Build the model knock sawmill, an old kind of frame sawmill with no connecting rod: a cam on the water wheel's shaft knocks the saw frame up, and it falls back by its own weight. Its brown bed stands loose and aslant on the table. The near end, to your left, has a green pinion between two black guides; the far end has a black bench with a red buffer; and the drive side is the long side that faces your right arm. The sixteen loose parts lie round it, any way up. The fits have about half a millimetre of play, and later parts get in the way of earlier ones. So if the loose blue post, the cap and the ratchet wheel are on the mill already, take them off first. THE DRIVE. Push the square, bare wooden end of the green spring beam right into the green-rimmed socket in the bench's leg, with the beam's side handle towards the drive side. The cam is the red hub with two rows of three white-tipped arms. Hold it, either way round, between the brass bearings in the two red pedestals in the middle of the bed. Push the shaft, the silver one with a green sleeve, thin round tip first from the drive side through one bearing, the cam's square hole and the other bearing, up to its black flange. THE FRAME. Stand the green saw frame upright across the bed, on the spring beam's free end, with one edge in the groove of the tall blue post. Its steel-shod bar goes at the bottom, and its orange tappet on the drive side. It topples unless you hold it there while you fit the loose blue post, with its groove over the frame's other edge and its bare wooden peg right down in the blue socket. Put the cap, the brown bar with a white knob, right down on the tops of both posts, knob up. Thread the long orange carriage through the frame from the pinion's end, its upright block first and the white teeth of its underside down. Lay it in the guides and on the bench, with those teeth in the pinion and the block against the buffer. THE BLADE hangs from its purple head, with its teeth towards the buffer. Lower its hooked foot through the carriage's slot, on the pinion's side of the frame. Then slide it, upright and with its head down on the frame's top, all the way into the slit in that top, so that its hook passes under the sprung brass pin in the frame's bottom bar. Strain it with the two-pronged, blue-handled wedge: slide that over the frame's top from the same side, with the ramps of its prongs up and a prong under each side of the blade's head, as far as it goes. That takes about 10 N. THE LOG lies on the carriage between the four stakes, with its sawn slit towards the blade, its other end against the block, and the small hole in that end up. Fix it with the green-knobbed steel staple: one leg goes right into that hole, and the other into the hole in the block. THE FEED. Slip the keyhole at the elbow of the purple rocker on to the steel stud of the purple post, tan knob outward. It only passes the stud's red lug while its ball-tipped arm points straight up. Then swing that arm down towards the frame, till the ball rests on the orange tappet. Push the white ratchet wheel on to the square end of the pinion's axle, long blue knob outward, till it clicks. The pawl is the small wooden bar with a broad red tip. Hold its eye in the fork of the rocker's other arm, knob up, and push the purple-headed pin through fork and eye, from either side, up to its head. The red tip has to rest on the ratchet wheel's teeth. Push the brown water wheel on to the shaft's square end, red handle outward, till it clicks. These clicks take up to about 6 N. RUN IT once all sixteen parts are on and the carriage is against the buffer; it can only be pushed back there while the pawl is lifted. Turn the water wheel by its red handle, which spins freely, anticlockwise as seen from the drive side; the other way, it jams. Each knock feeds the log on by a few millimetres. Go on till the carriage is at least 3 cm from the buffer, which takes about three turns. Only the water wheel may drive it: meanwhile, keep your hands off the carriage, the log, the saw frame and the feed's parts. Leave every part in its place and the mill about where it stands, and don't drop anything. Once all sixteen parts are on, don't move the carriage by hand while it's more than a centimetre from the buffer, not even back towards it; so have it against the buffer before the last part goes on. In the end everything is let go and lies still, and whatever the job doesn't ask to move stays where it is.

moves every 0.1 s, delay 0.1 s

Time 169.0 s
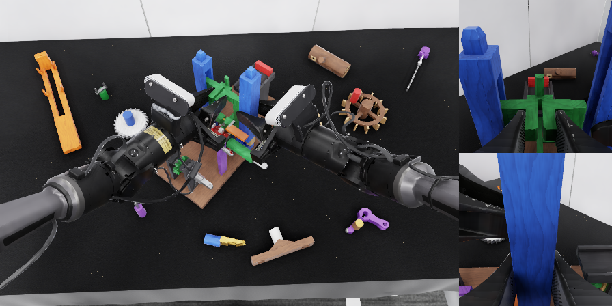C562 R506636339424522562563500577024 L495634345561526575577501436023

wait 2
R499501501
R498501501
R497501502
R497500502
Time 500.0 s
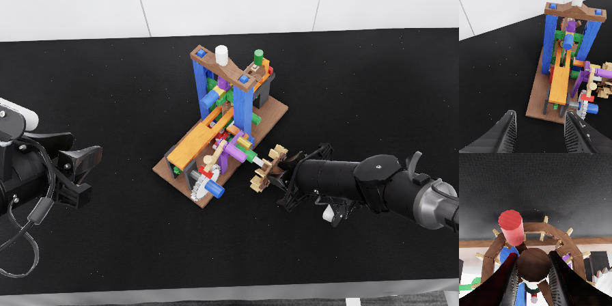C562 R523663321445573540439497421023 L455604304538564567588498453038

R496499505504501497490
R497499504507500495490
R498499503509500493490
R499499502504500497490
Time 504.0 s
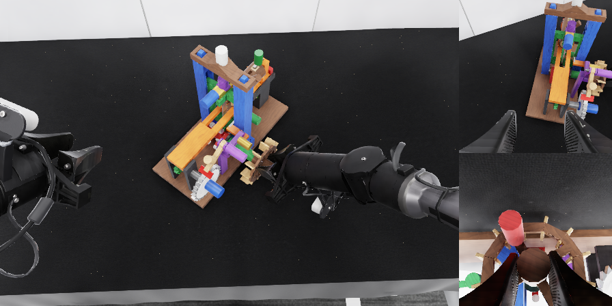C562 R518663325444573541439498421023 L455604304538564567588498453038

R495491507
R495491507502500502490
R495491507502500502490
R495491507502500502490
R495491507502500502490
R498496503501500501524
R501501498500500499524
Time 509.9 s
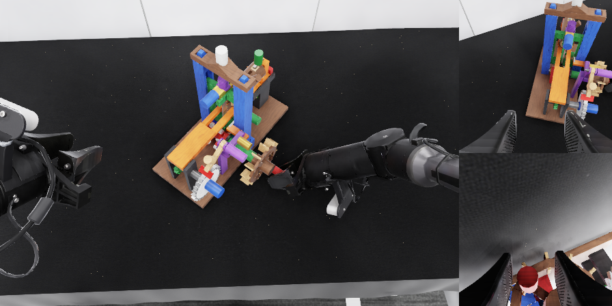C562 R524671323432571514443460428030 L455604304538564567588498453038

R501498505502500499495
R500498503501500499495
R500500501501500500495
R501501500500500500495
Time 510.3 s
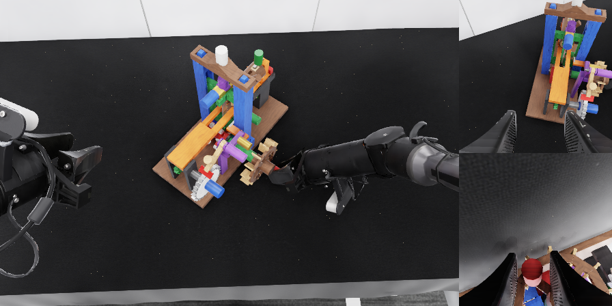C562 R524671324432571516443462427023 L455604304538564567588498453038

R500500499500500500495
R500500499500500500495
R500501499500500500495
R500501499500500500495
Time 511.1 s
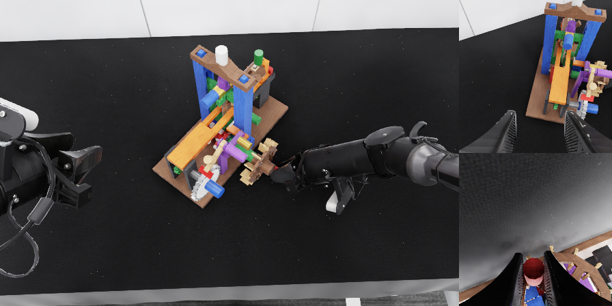C562 R524671324432571516443462427015 L455604304538564567588498453038

hold
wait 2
R502498502
R504495504
R505489506
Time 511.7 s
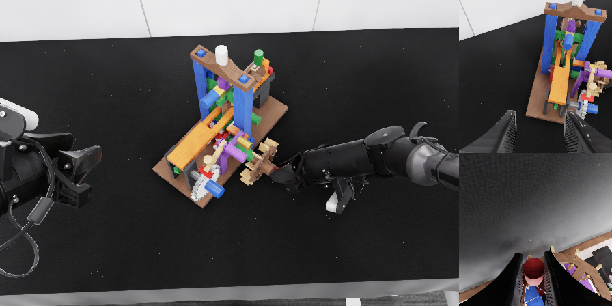C562 R524671324432571516443462427015 L455604304538564567588498453038

R507483509
R506477508
R503475504
R499475499
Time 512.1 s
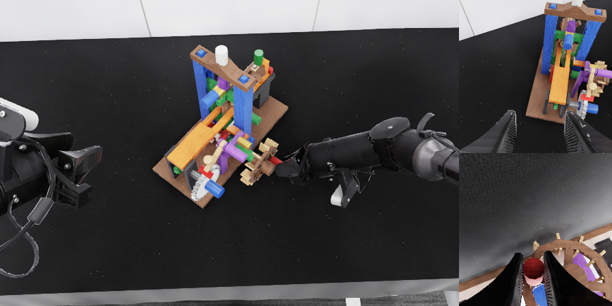C562 R526666326433572516442462428015 L455604304538564567588498453038

R496474496
R492475491
R489477487
R485482483
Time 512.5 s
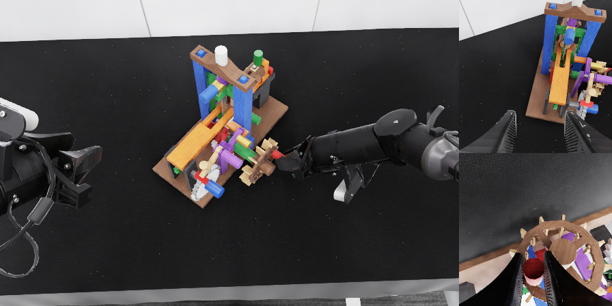C562 R526661326433572518441463429015 L455604304538564567588498453038

R483488481499498501500
R483496480
R484503481
R487509485
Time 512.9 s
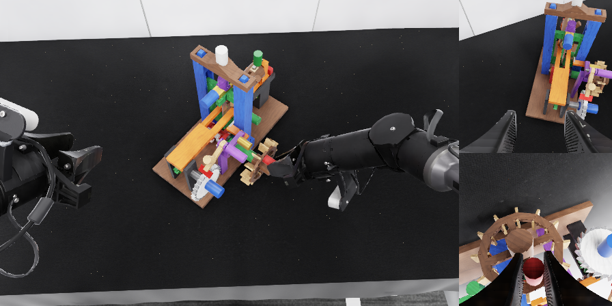C562 R520657320432572517443463427015 L455604304538564567588498453038

R489513486
R491518489
R493521492
R496523496
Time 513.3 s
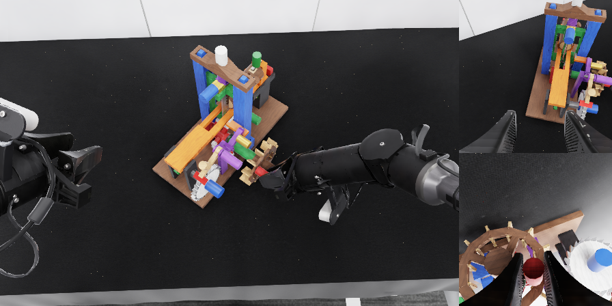C562 R517661316432571517442462428015 L455604304538564567588498453038

R499523500
R503521505
R506519508
R508516511
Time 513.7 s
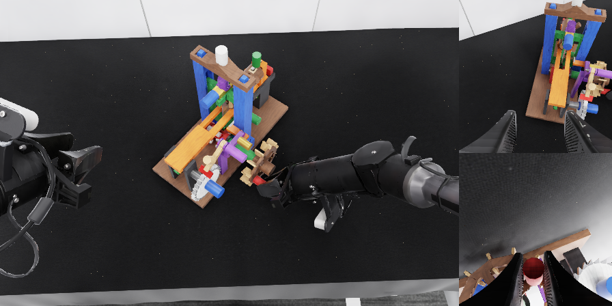C562 R518668316433572516442462428015 L455604304538564567588498453038

R510513513
R512508515
R514505517
R516500519
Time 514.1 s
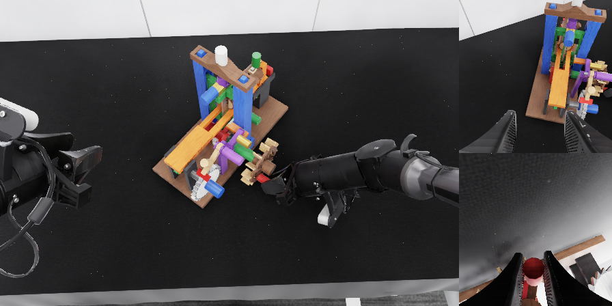C562 R520671319431571515444461427015 L455604304538564567588498453038

R517496521
R516489520
R512484516
R506480509
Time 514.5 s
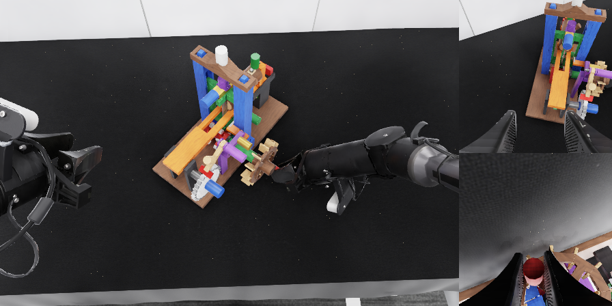C562 R525669325433572516442462428015 L455604304538564567588498453038

R504477506
R500475502
R498474498
R493475494
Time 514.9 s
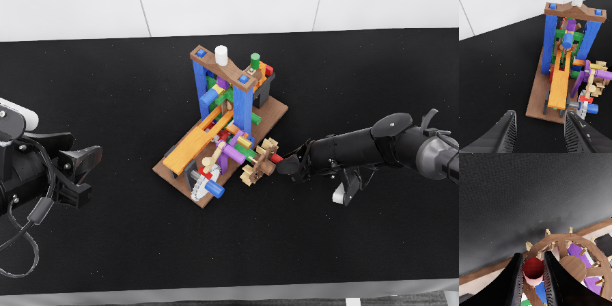C562 R526664327434573517441463429015 L455604304538564567588498453038

R490476490500498502500
R487480486500497502500
R483483482500497502500
R481490479499497502500
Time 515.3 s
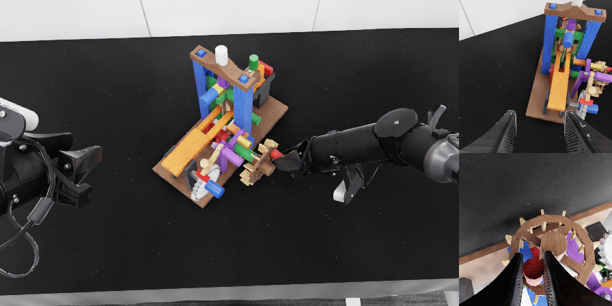C562 R525658324433572518441463428015 L455604304538564567588498453038

R481497478499498502500
R483506481
R487511485
R489516489
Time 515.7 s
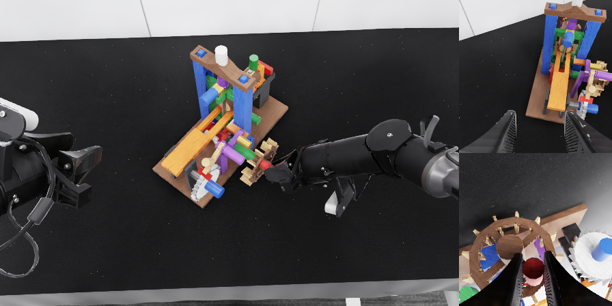C562 R519658318432571516443461428015 L455604304538564567588498453038

R491519491
R495522495
R498523498
R501521504
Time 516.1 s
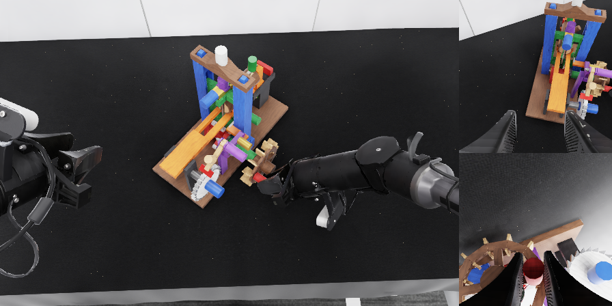C562 R517664315432571516443462428015 L455604304538564567588498453038

R504520507
R507517510
R509514512
R511510514
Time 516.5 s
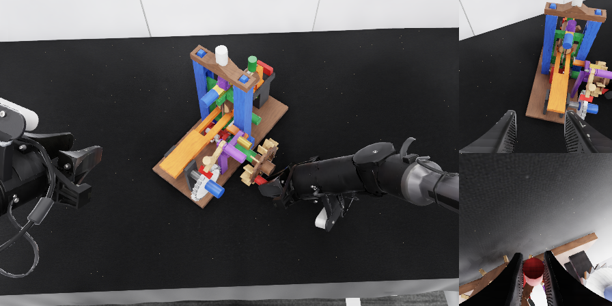C562 R519670317432571516443462427015 L455604304538564567588498453038

R513507516
R515502518
R517498521
R516492521
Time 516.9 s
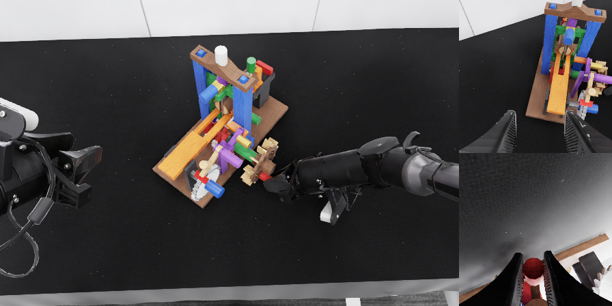C562 R522671321431571515444461427015 L455604304538564567588498453038

R514487519
R508482511
R505478507
R502475504
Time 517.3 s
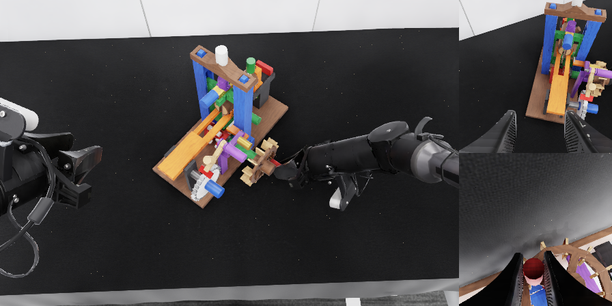C562 R526668326432572516442462428015 L455604304538564567588498453038

R499474501
R495475496
R491474491
R488477487
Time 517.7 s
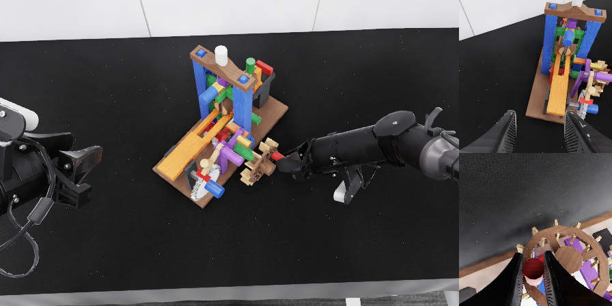C562 R526662326433572518440462429015 L455604304538564567588498453038

R485480484500497501500
R482488481499497501500
R482495479498498501500
R483503480
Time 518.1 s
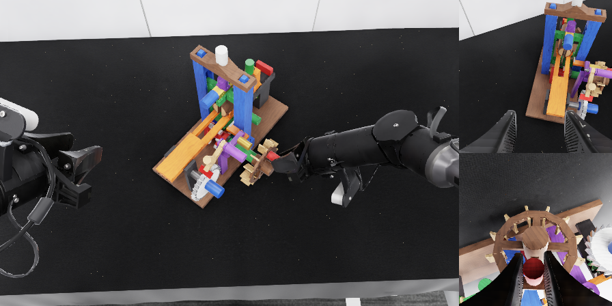C562 R522657321432572517443463427015 L455604304538564567588498453038

R485509484
R488514487
R490518489
R494520494
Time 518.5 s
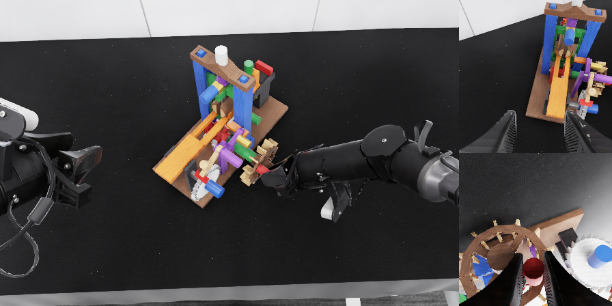C562 R518659317432571516442462428015 L455604304538564567588498453038

R496523496
R500522502
R503521505
R506518509
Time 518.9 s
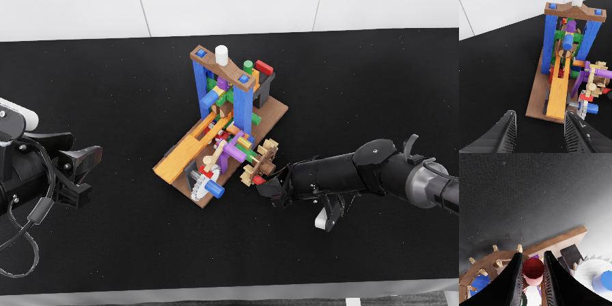C562 R517667315432572516442462428015 L455604304538564567588498453038

R508516511
R509511513
R509508513
R509506512
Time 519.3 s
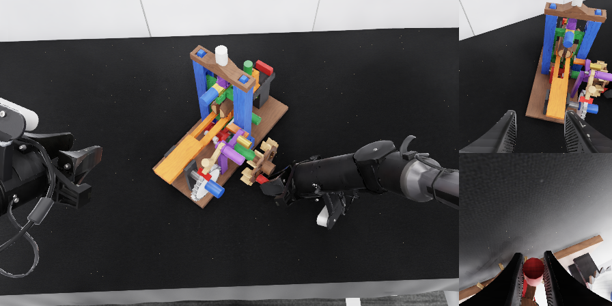C562 R519670318432571515443461427015 L455604304538564567588498453038

R508504510
R508502511
R509501512
R510500513
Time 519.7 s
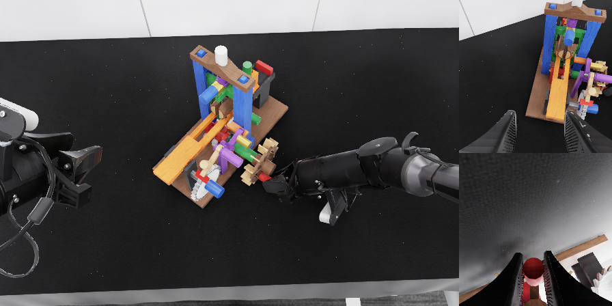C562 R521671320431571514444461427015 L455604304538564567588498453038

R510499513
R509498513
R506498509
R502498505
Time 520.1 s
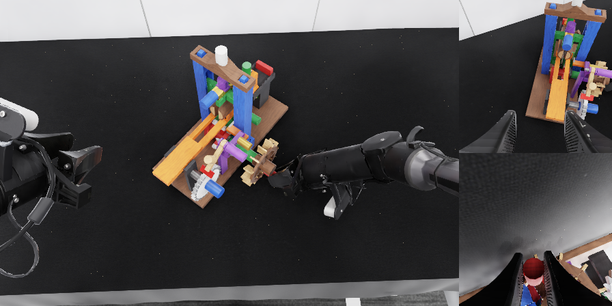C562 R523671323433572516442462427015 L455604304538564567588498453038

R500498503
R500499503
R500499503
R500499502
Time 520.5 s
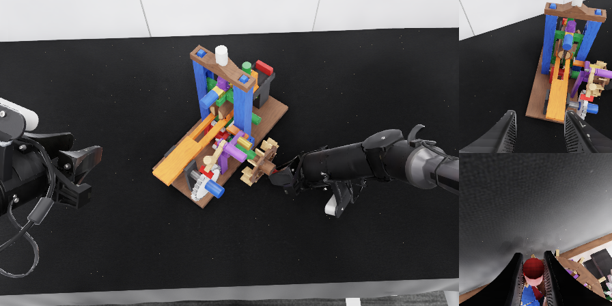C562 R523671323432572516443462427015 L455604304538564567588498453038

hold
hold
hold
hold
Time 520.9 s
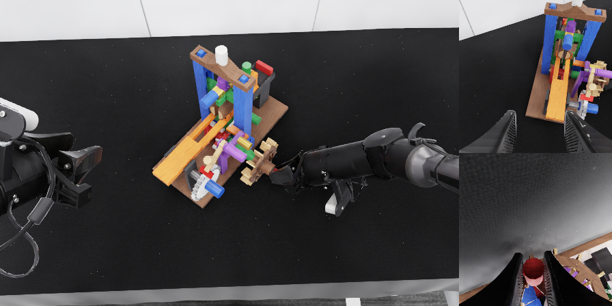C562 R524671324432572516443462428015 L455604304538564567588498453038

hold
R500500499500500500519
R500500498500500500519
R504497497500500500509
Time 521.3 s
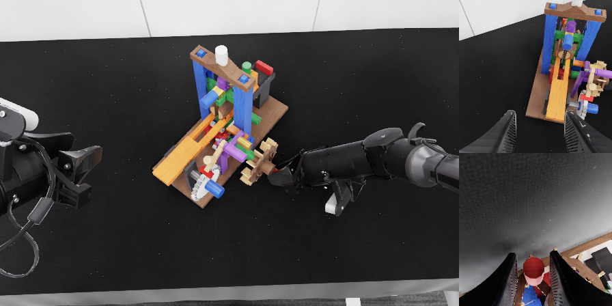C562 R524671324432572516443462428033 L455604304538564567588498453038

R507494497
R512488495
R515484493
R518478491
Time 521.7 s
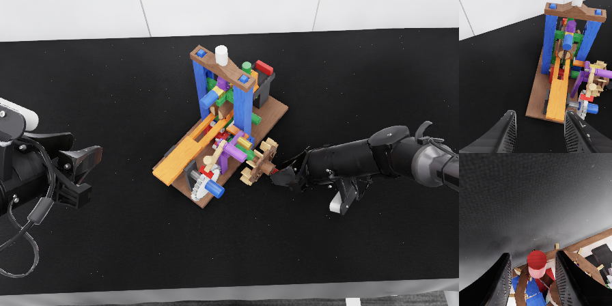C562 R527668324432572516442462428033 L455604304538564567588498453038

R520474490
R517465491500499500500
R512458493501498501500
R511457494
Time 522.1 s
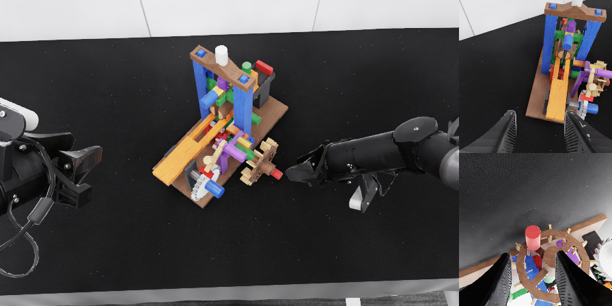C562 R532657322431571516443461428033 L455604304538564567588498453038

R512461493501499500500
R513469492500500498500
R512476492
R507486495
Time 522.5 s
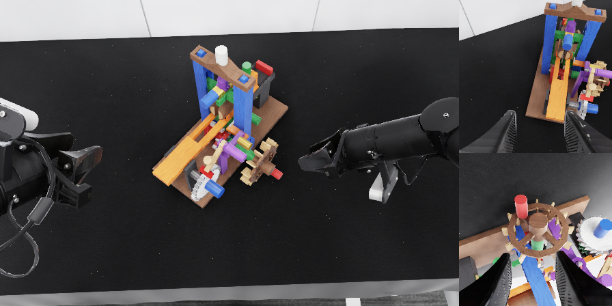C562 R536646321432571516443461427033 L455604304538564567588498453038

R504493497
R501496498
R501497499
R500497499
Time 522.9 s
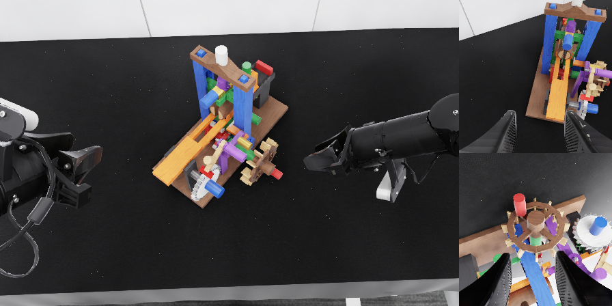C562 R537645320432572515443461428033 L455604304538564567588498453038

R500497500
R500498500
hold
hold
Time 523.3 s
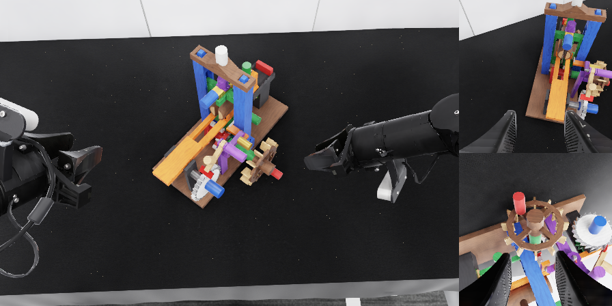C562 R537645320432572516443462427033 L455604304538564567588498453038

hold
hold
hold
hold
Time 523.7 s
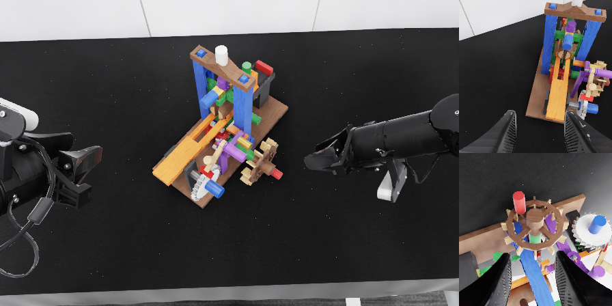C562 R537644320432572516443462427033 L455604304538564567588498453038

hold
hold
hold
hold
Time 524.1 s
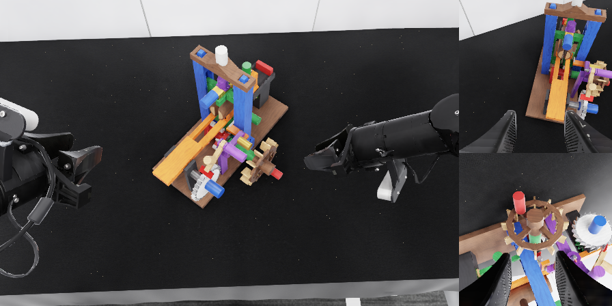C562 R537644320432572516443462427033 L455604304538564567588498453038

hold
hold
hold
hold
